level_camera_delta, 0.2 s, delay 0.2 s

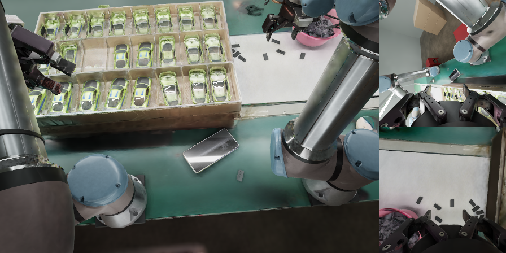R 309 698 723, -4 100 5, -99 -3 -11, 87. L -240 410 318, 77 62 -16, -60 79 12, 87. Camera 788, -1 88 47, 100 1 0

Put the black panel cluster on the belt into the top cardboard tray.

R469557488494499496500 L500500500500500500500
